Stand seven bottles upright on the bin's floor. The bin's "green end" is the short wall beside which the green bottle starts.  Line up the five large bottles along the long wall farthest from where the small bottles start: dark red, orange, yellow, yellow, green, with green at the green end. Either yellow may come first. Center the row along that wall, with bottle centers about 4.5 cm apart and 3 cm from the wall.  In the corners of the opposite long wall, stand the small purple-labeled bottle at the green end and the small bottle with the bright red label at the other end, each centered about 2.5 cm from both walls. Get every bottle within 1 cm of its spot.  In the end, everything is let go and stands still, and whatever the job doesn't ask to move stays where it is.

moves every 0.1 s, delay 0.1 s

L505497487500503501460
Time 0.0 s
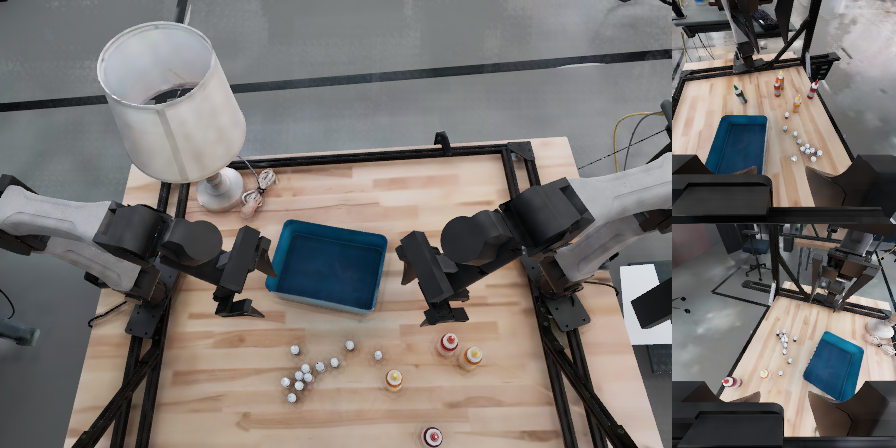C563 R518676299429566475466500594072 L456687308573566483479498402074

L510494474500506501460
L514514465504511512466
L513543463508513523488
L514562466513516530506
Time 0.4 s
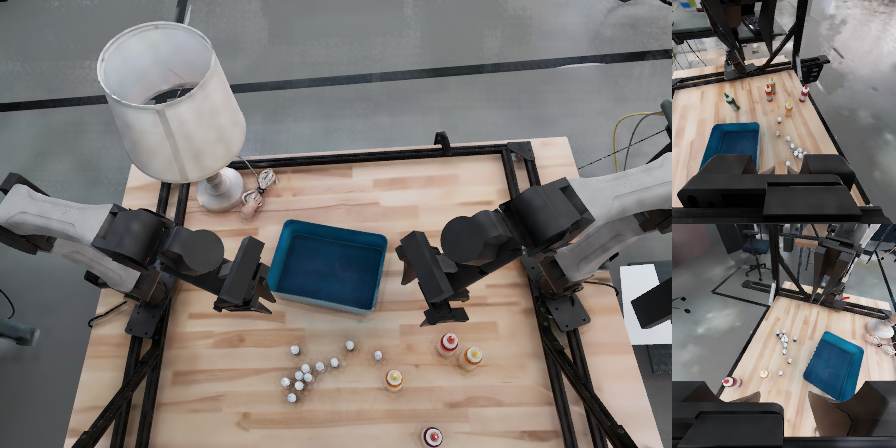C563 R518676299429566475466500594072 L459684300569569478472498404023

L512566468515520532500
L513561468516523529500
L514558467516525527500
L512561469517525525500
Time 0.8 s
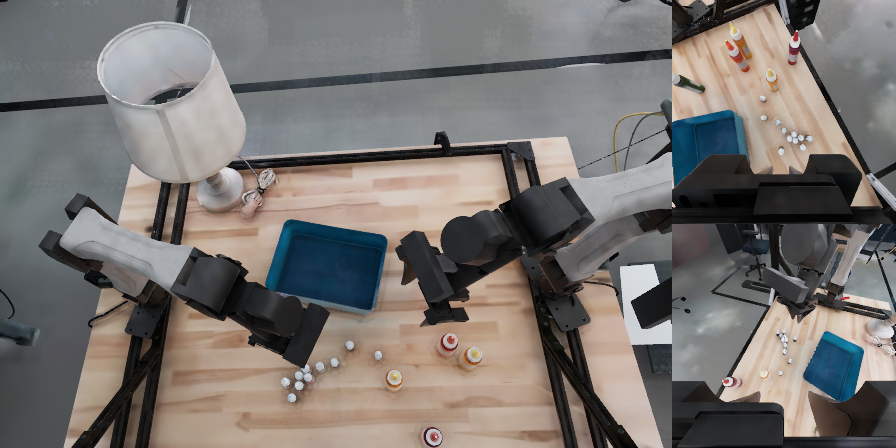C563 R518676299429566475466500594072 L464704290536592483456500410024

L510564471517524523500
L505555482513518517500
L501545493510513512500
L495530503507508508500
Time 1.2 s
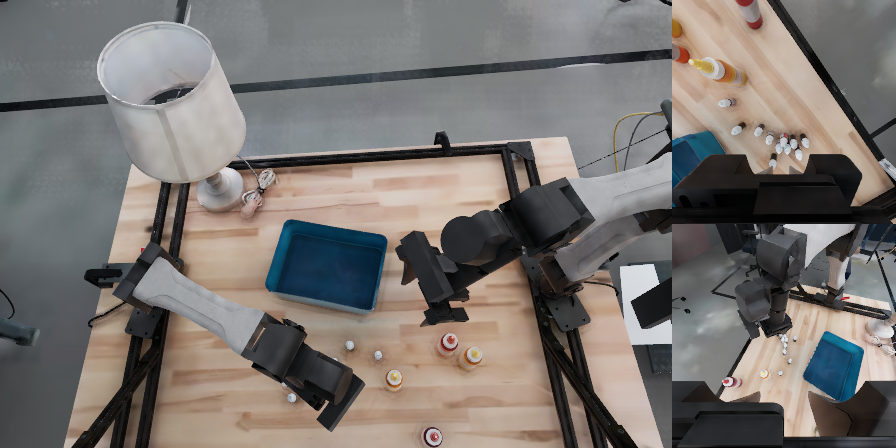C563 R518676299429566475466500594072 L467722280510599491438500422024

L492522507506505506500
L492518507505503505500
L492517506505503506500
L492517506504502506500
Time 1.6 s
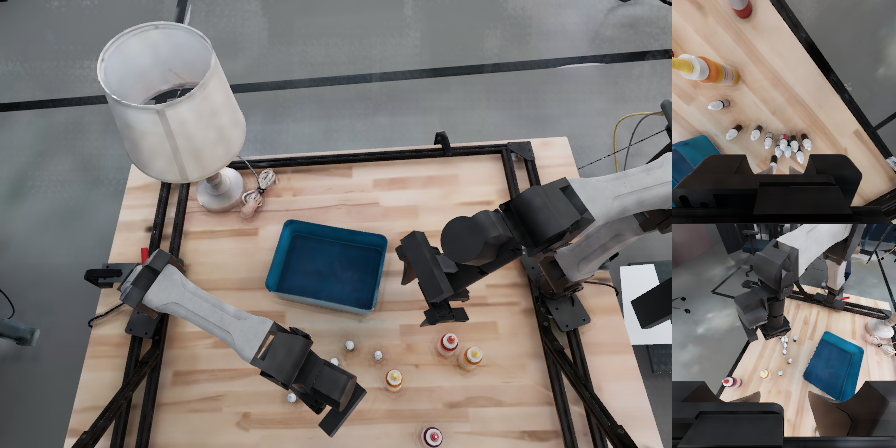C563 R518676299429566475466500594072 L467725280508599493435500424024

L492517505504502506500
L492517505504502506500
L492517505504502506500
L492516505504502505500
L492512505503501504500
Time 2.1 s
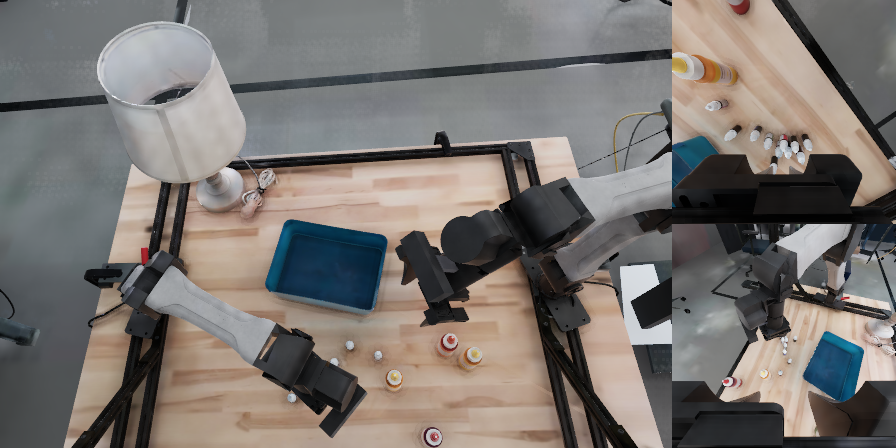C563 R518676299429566475466500594072 L466727281506600495434500425024

L494507503502501503500
L498502501
hold
hold
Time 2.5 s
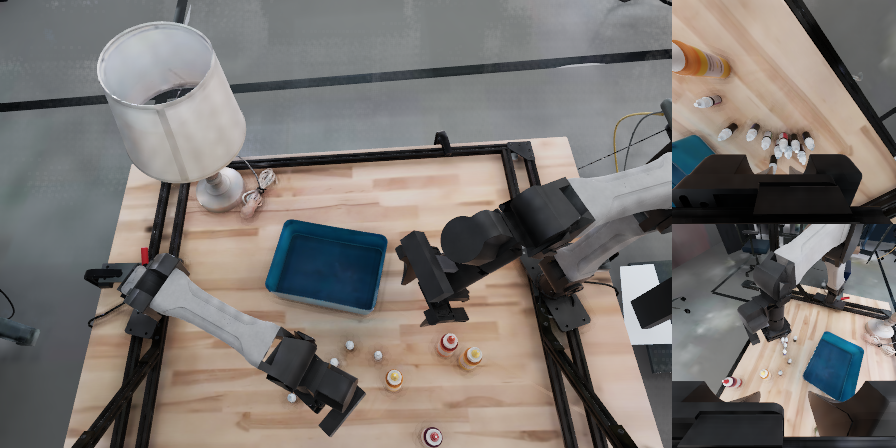C563 R518676299429566475466500594072 L465729282503600497434500425024

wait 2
L506507495500498500500
L513514491499496499500
L510517492500496500500
L504512495500496500500
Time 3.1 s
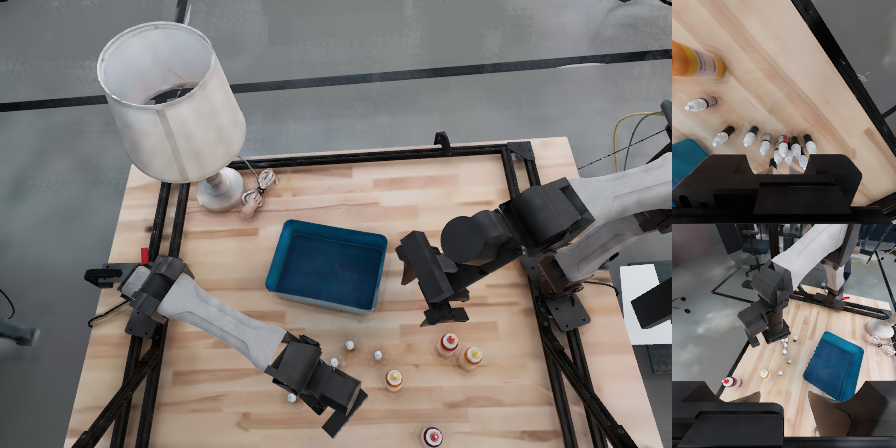C563 R518676299429566475466500594072 L465733282500600498434499425024

L505502495498497498500
L505497496498497497500
L504497497498497498500
L504497497498497498500
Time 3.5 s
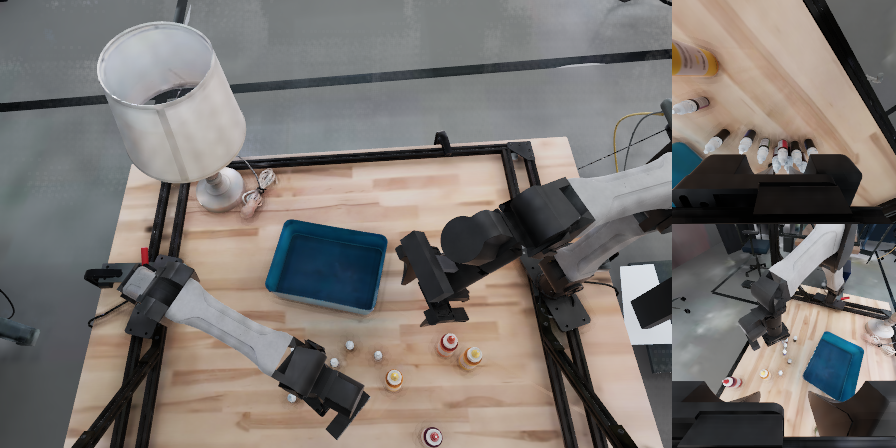C563 R518676299429566475466500594072 L465736281499600499435499424024

L504497497498498498500
L504497497498498498500
L503497497499498498500
L503497498
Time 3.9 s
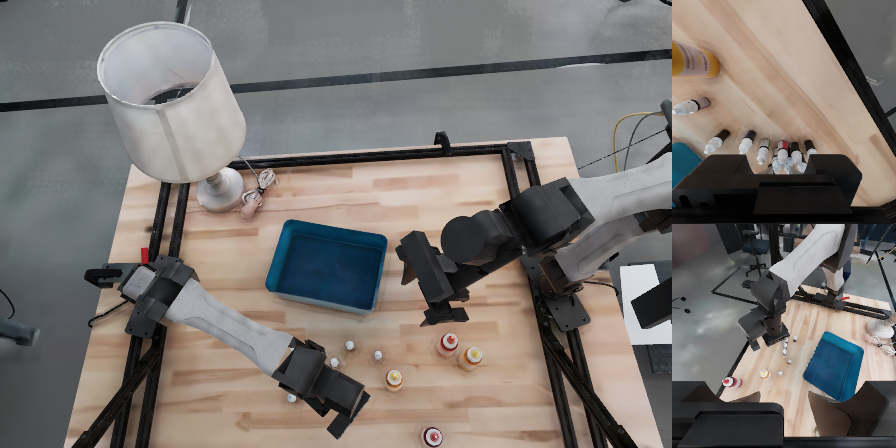C563 R518676299429566475466500594072 L466736281500600499436499423024

L502497498
L502496498
L502497499
L502497499
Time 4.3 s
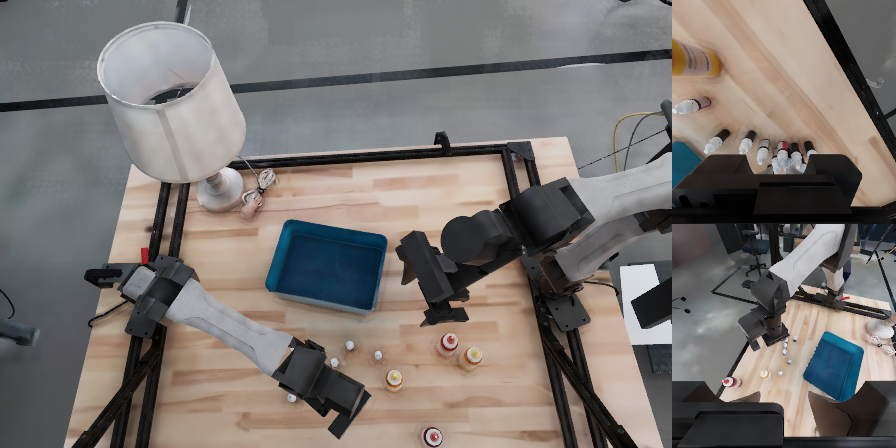C563 R518676299429566475466500594072 L466736281500600498437499422024

L502497499
L502497499
L502497499
L502497499
L502497499
L501497499
L501498500
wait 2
L500505500
L499511500
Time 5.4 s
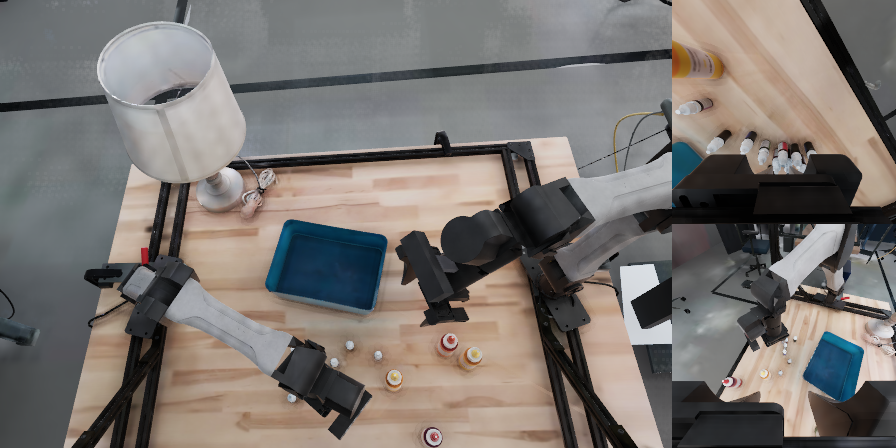C563 R518676299429566475466500594072 L466736280501600498437499422024

L499514500
L495518502501500502500
L492517503501500503500
L490515505502500504500
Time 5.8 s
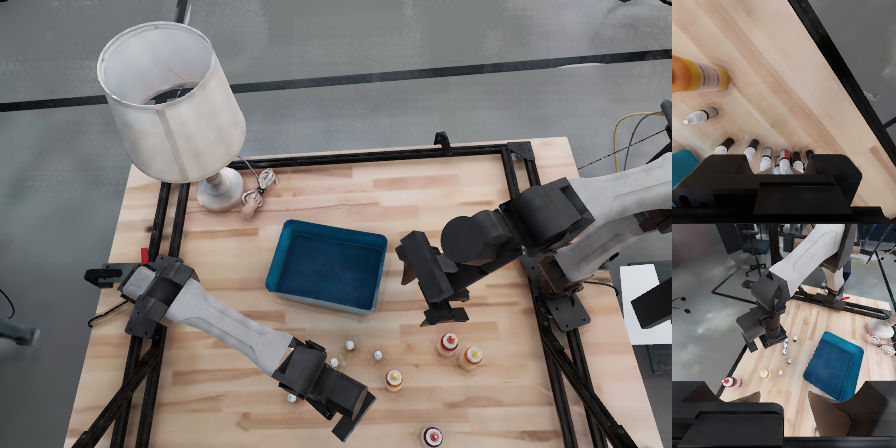C563 R518676299429566475466500594072 L470737279506600495437500422024

L489512505502500505500
L490510505502500504500
L490510505502500504500
L490510505502500504500
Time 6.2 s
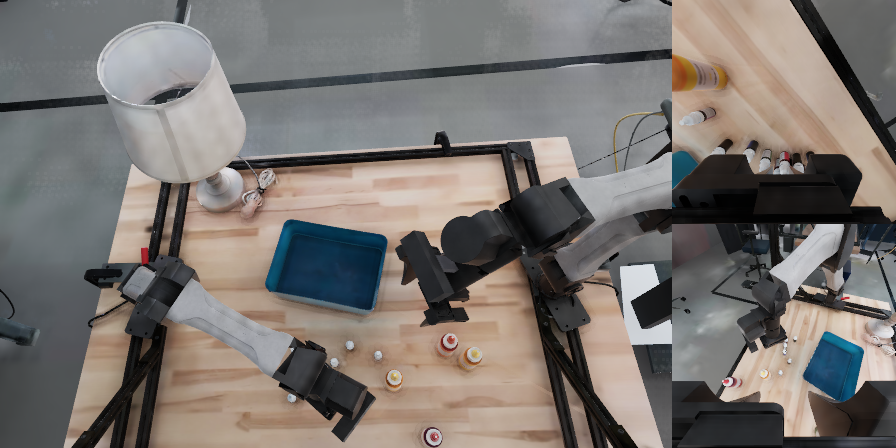C563 R518676299429566475466500594072 L469738279505600496437500422024

L492507504501500504500
L496504502
L498503501
L498503502
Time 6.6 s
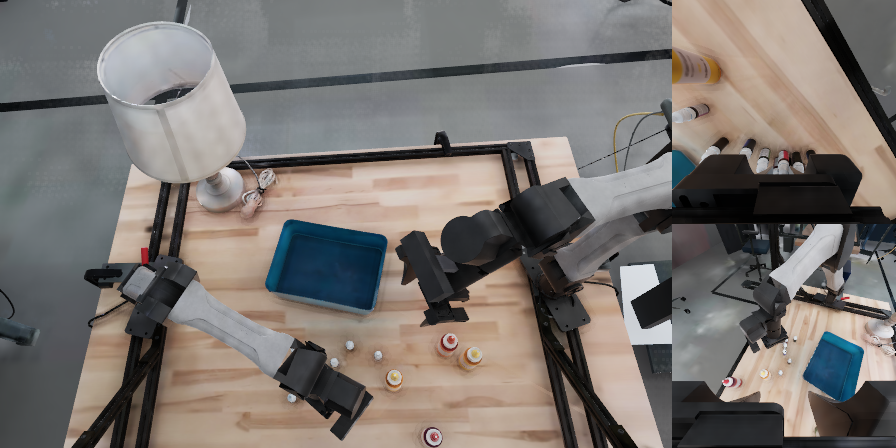C563 R518676299429566475466500594072 L468740280503600497437500422024

L498503502
L498503502
L499502501
L499502501
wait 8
L499501500501500500476
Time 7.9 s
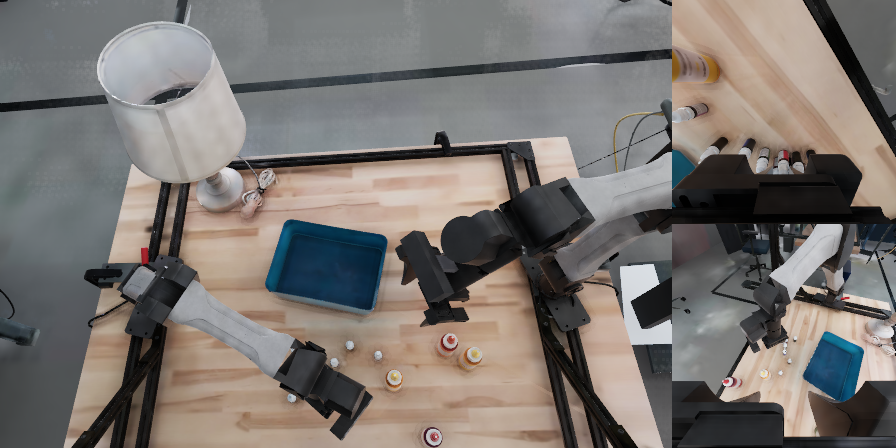C563 R518676299429566475466500594072 L467740280503600497437499422024

L500501500500500500476
L500500500500500500487
L500500500500500500487
L500500500500500500487
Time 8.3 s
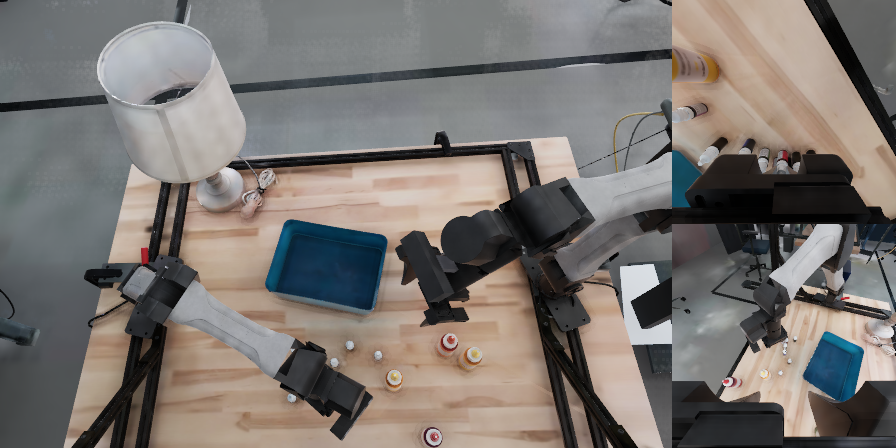C563 R518676299429566475466500594072 L467740280503600497437499422013

L507491497499500497490
L514482494497500494490
L515478494497500494490
L514475495498500494490
L512476496498500495490
L511477497498500496490
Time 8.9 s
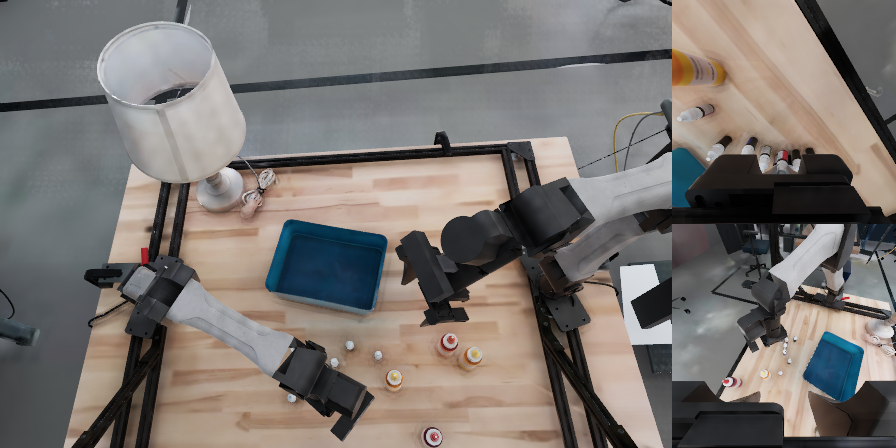C563 R518676299429566475466500594072 L468737280503600497437500422013

L512477497498500495490
L512477497498500495490
L511478498498500495490
L512478499498500495490
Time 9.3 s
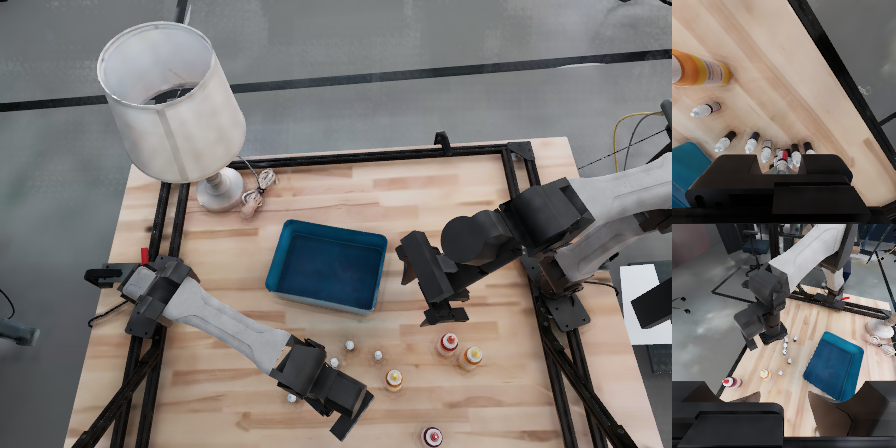C563 R518676299429566475466500594072 L468732280503600497437500423013

L512475500498499495490
L513471502498498495490
L513455510497495492490
L513441517496492489490
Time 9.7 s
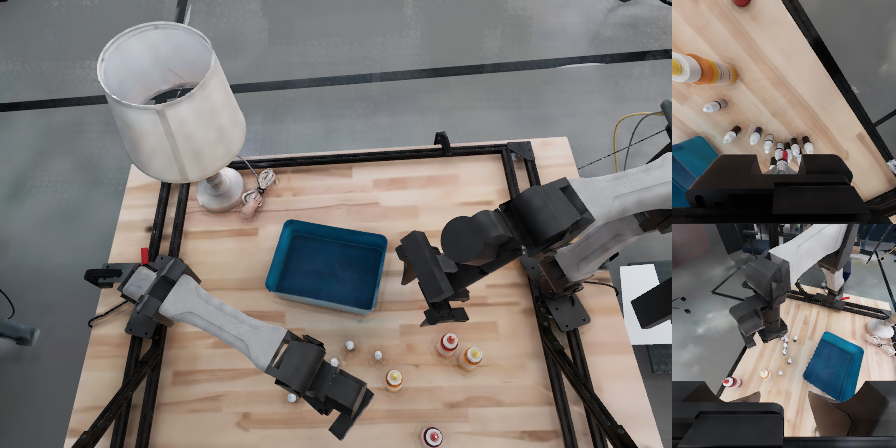C563 R518676299429566475466500594072 L468726280503600497437499422013

L497450536498487494490
L483459550499484497490
L473469568499480497490
L472479578499476496490
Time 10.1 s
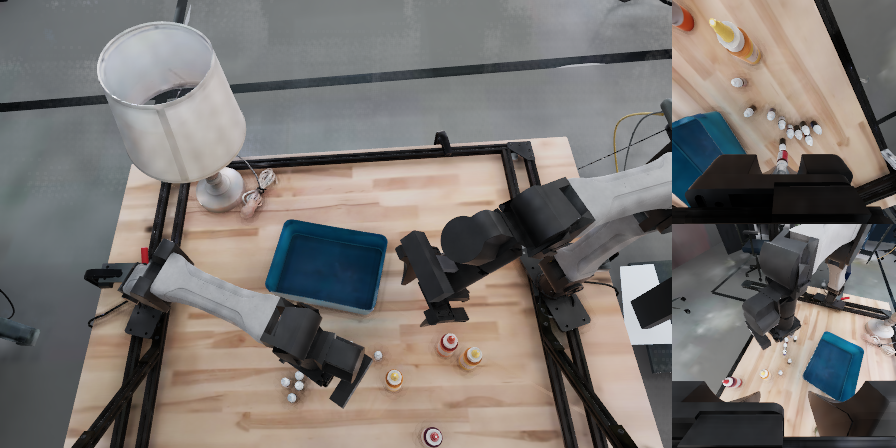C563 R518676299429566475466500594072 L464718293500600498447499415013

L478486582499475494490
L482489582500475493490
L486494570500481492490
L487497559500486493490
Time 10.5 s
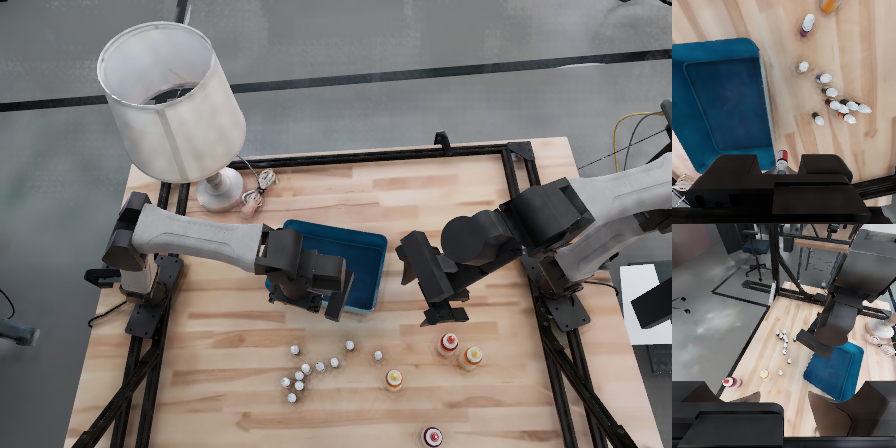C563 R518676299429566475466500594072 L455719321499600499473498404013

L491503536501494494490
L495507518501500494490
L501507507501502495490
L505503503501502496490
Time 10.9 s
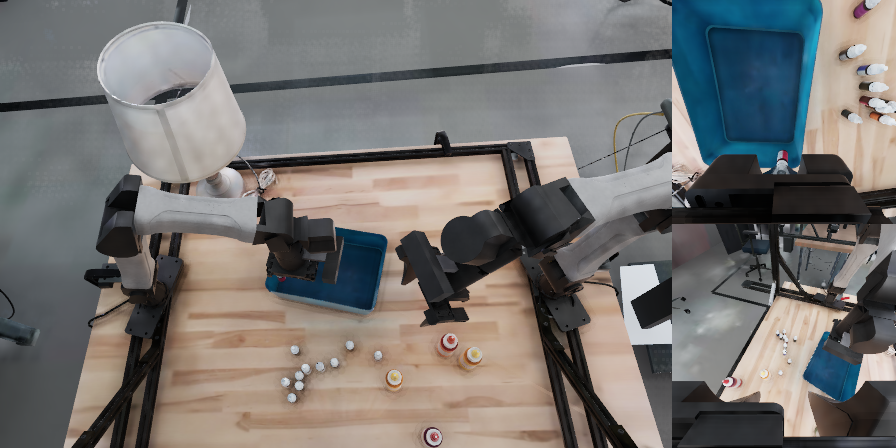C563 R518676299429566475466500594072 L451725333499600499482498402013

L508496502501501495490
L507495502501501495490
L506495502501501496490
L505495502501501496490
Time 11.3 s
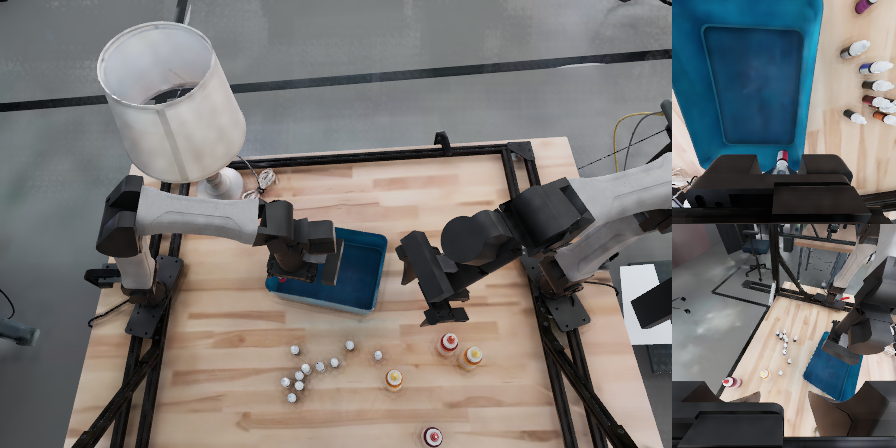C563 R518676299429566475466500594072 L451726333500600499481499402013

L504495501501500496490
L504495501501500496490
L503494501501500497490
L503494501
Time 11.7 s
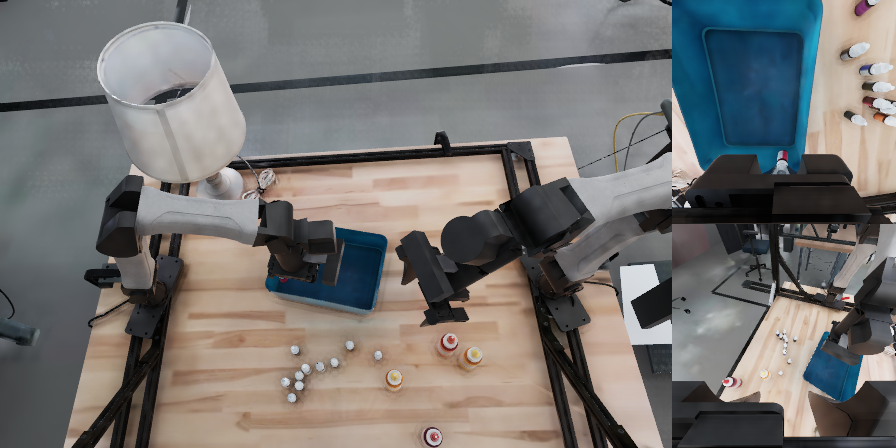C563 R518676299429566475466500594072 L452726333501600499481499402013

L503494501
L503494500
L503494500
L502495500
L502496501
L501498501
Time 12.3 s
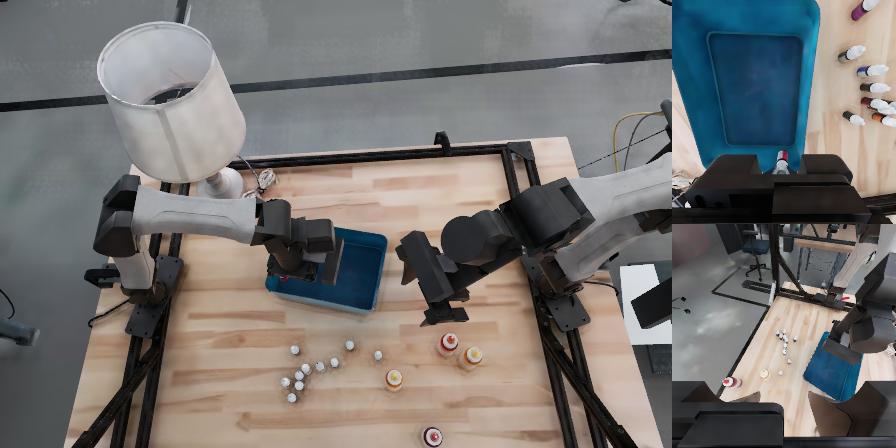C563 R518676299429566475466500594072 L452725333502600499481499402013

hold
hold
L497507498
L493515496500501501490
L487526495500502503490
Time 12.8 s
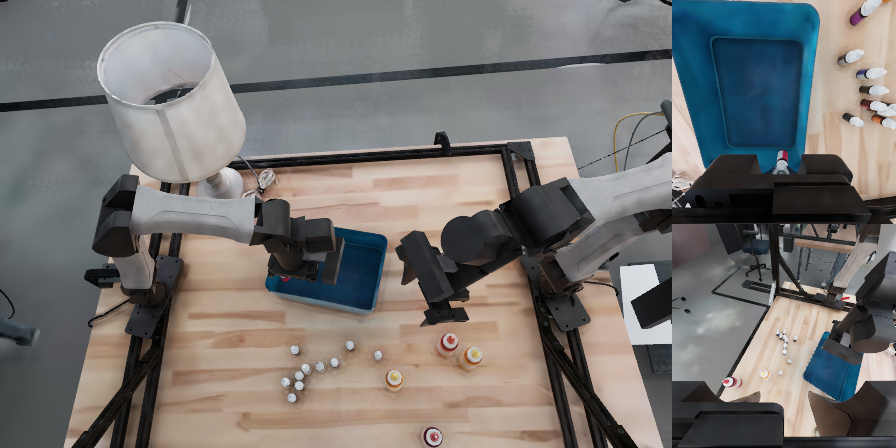C563 R518676299429566475466500594072 L453726333505600499481500402013

L484534494499502505490
L486532493499502504490
L489529494500502504490
L492523494500502503490
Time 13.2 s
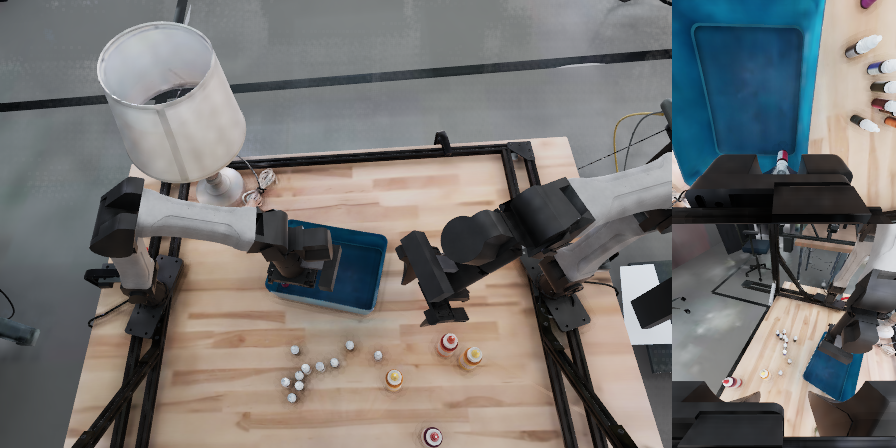C563 R518676299429566475466500594072 L451734333505600499480500402013

L494520495500502503490
L493516497500501504490
L491514498499501505490
L491513498499501505490
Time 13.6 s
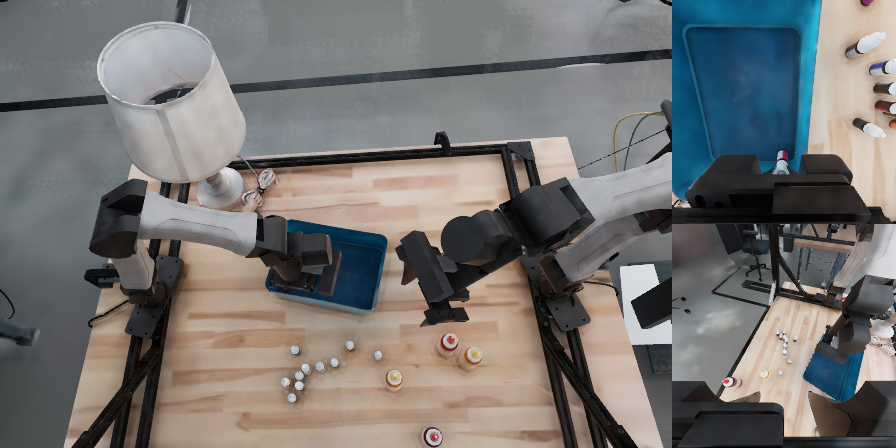C563 R518676299429566475466500594072 L452736332507600499479500402013

L491513498500501505490
L491512498500500505490
L491512498499500505490
L492510498499500505490
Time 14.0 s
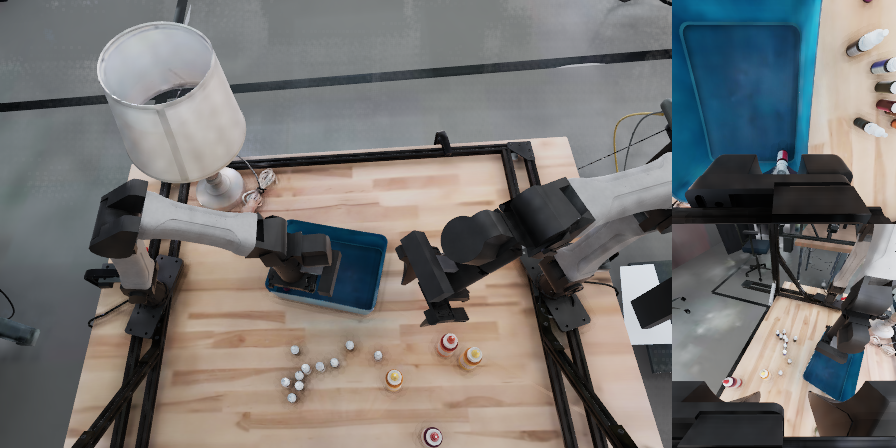C563 R518676299429566475466500594072 L451737332507600499478500402013

L495509498500500504490
L496506499
L498503499
hold
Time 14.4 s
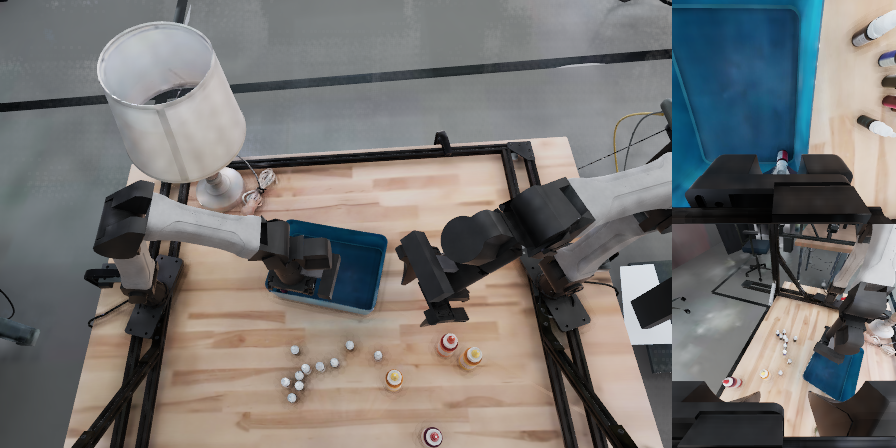C563 R518676299429566475466500594072 L450739331503600499478499402013

hold
R512495511500502501482 L500500500500500500514
R524489521499505503482 L500500500500500500509
R538499538500511499493 L510485501500500494509
R545515552501516494507 L521470502500500489495
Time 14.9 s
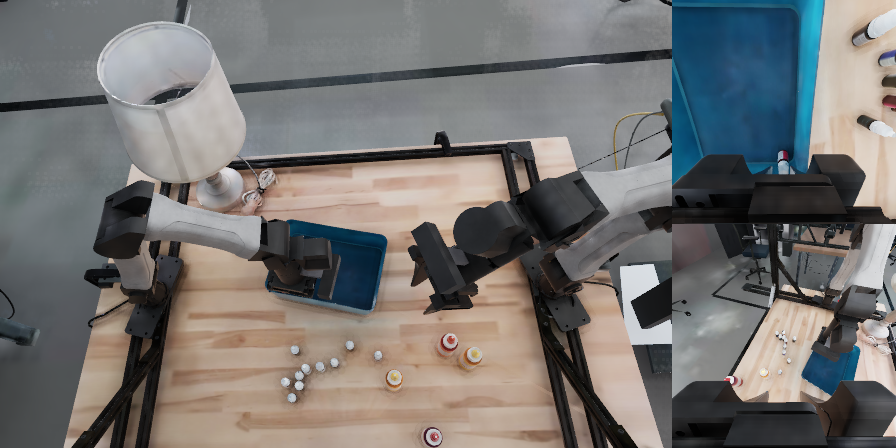C563 R522673302427563475468500595051 L450739331503600499478500402022

R543541559502522485500 L519463503500500490500
R539558559503525481500 L518457504500500490500
R534571557502527478500 L515446506500500489500
R531576555501528478500 L514438507500500487500
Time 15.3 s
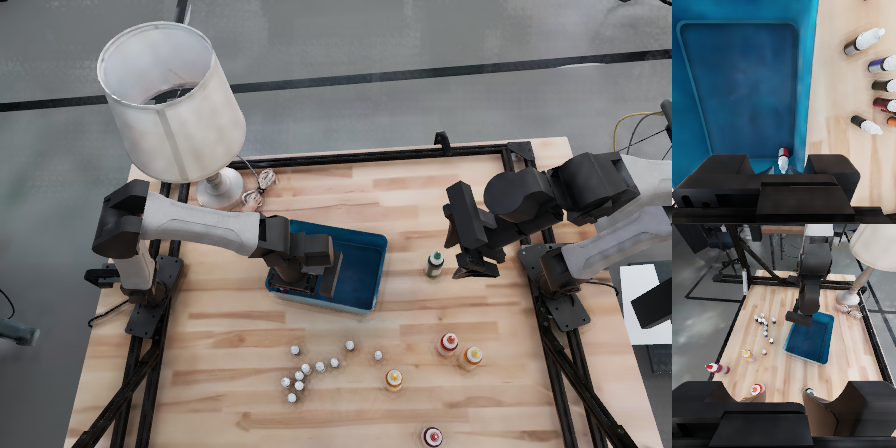C563 R537682320431571492491502600055 L451734331504600499478500402023

R526574549499524481500 L509423506499500480500
R522570542499520484500 L502414506498501475500
R510560527499512488500 L486419499496502473500
R503553515499505489500 L476430490494503473500
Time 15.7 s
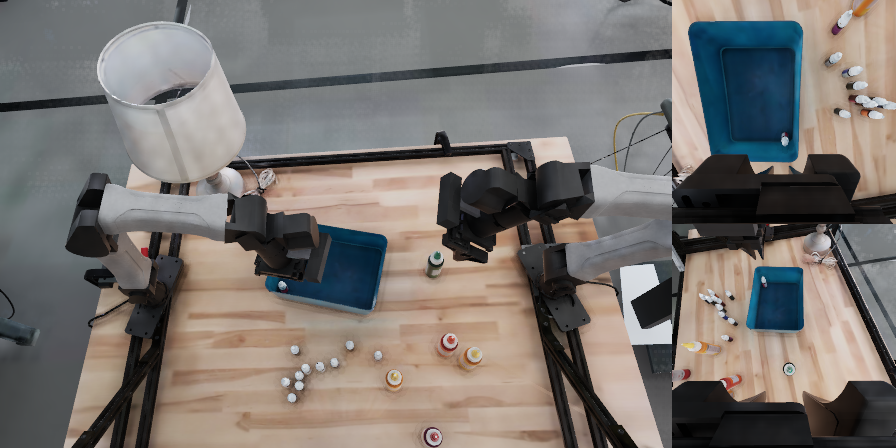C563 R543704336445583509519502598055 L450716332516599498478502402022

R499536507499500493500 L465446479493504474500
R500524504499499495500 L459460471492505476500
R502513502500498497500 L457471461491505477500
R503511501500498496500 L455477454490505477500
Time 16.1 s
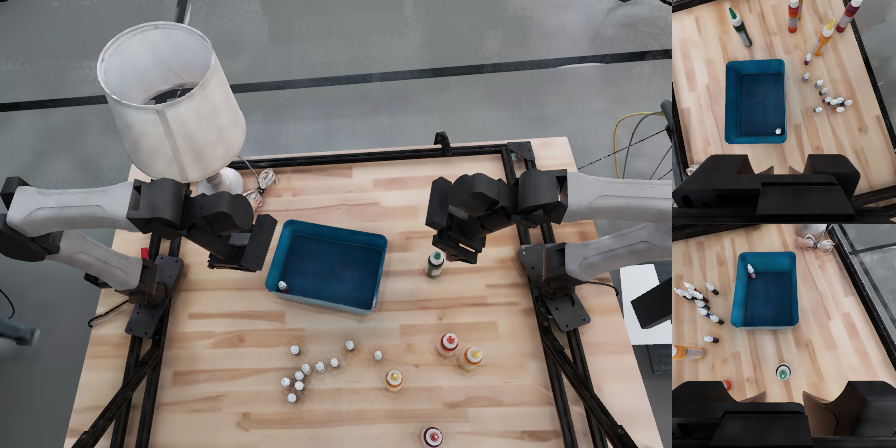C563 R542712339447584510522502597055 L438699326542590492475504403022

R505512501500498495500 L462485459491502484500
R505512501500499495500 L471490468492498490500
R505512501500499495500 L487499485496494498500
R505512501500499495500 L496506497499491502500
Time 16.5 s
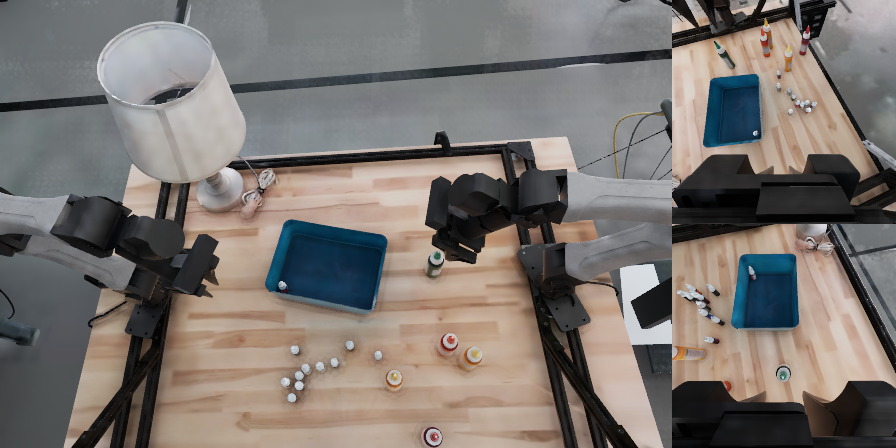C563 R541712339447584510522502598055 L426694312555581481467500405022

R505511500500499496500 L500504504500492501500
R504508500 L500502504500494500500
R502504501 L500499503500497499500
L500498502
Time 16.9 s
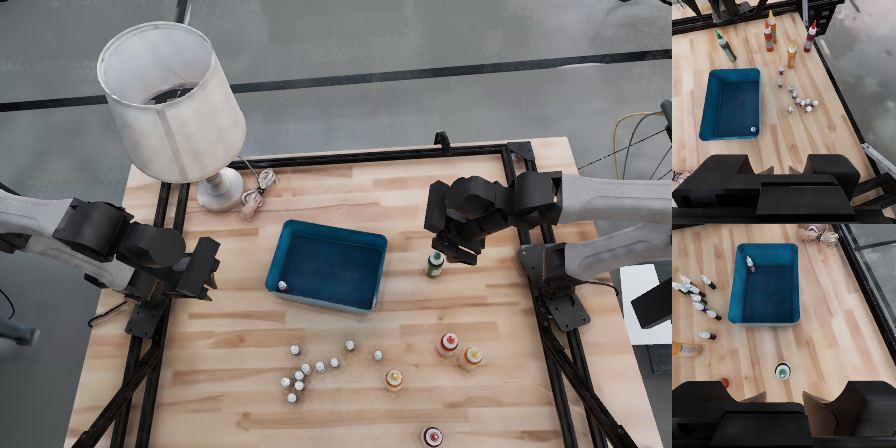C563 R543714339450586510521501598055 L426696312554583484473498404022

L500498502
L500497502
L500498502
L500498501
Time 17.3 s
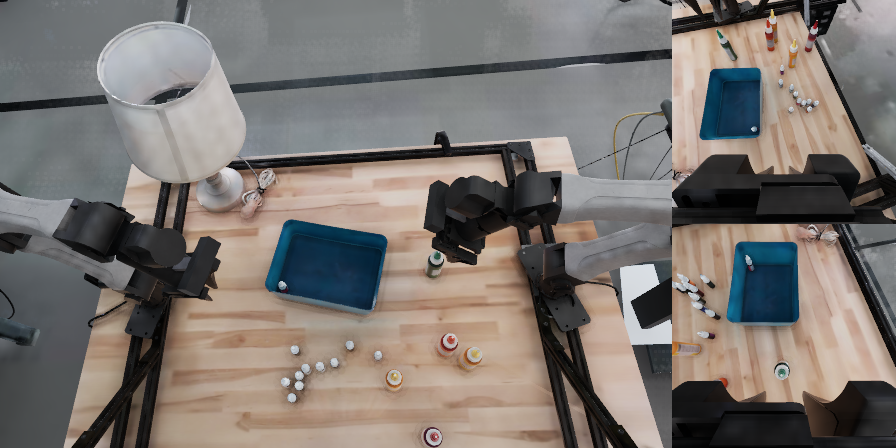C563 R543714339450586510521501598055 L426696312554583484474499403022

L500498501
L500498501
hold
hold
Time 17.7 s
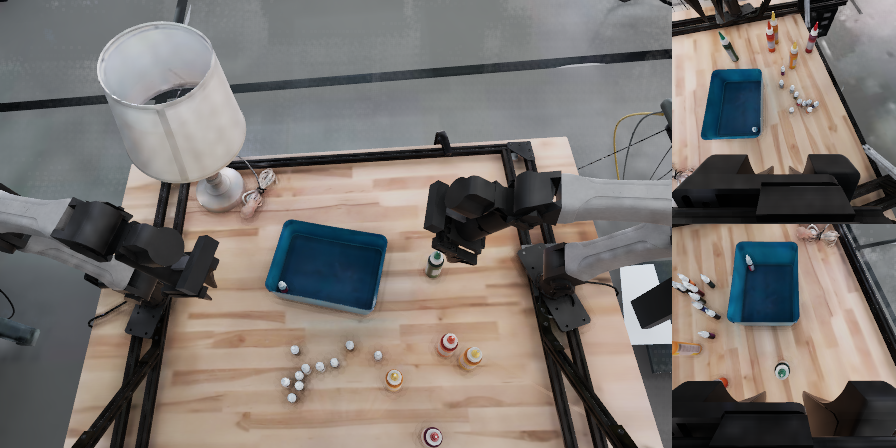C563 R543714339450586510521501598055 L426696312555582484474499403022

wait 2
R495517499499500497500
R490533499498499495500
R490540499498500494500
R491536498499500496500
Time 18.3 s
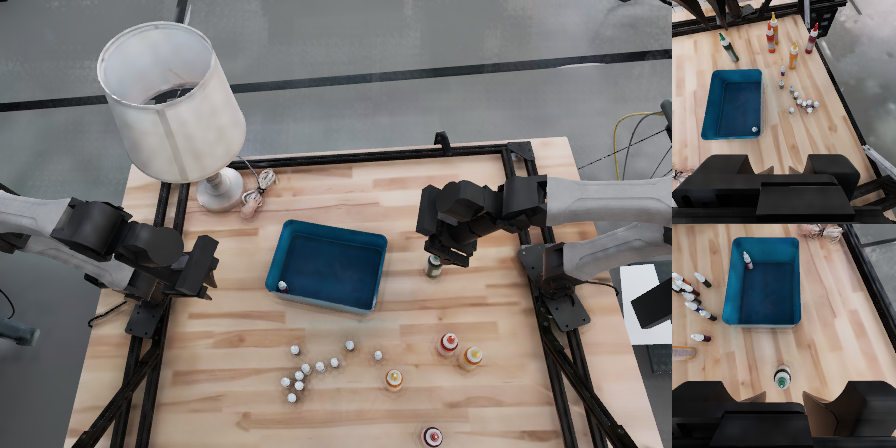C563 R540721340452587509521501598055 L426696312555582484474499403022

R491517499500500501500
R492505499500500503500
R495498499
R497498498
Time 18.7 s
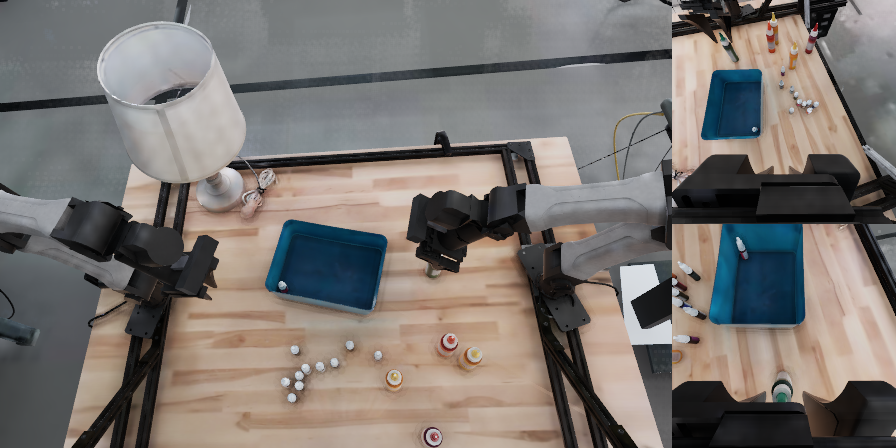C563 R537728340452587509521502598055 L426696312555582484474499403022

R499499497
R499499497
R499499497
R499499497
R499499498
R499499498
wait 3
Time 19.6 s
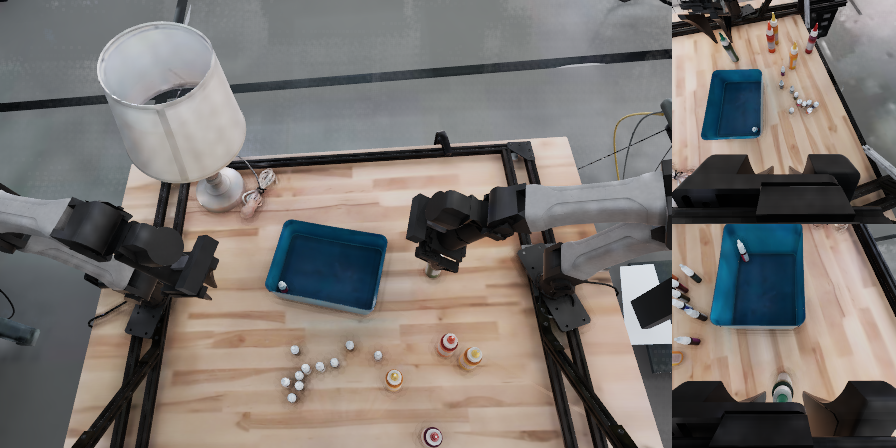C563 R536727340451587509521502598055 L426696312555582484474499403022

hold
hold
hold
R500499501500500500460
R500499501500500500460
